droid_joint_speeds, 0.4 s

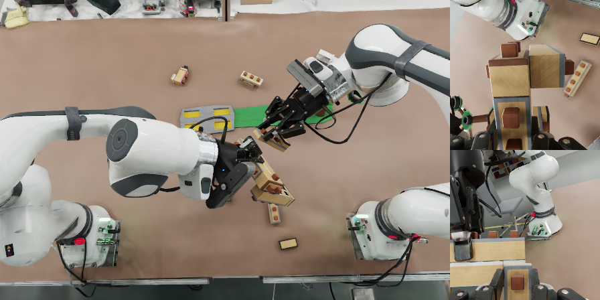R joints 8 -27 25 -146 81 98 -100, 197 -85 381, -46 80 -38, 88 34 -34, 31. L joints -78 -20 -4 -141 -6 166 71, 104 -50 395, 12 -64 -76, -52 61 -60, 32. Camera -94 18 1032, 35 1 -94, -1 -100 -1

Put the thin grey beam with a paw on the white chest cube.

[0.00, 0.04, 0.02, 0.04, -0.05, -0.02, -0.03, 1.00, 0.00, 0.00, 0.00, 0.00, 0.00, 0.00, 0.00, 1.00]
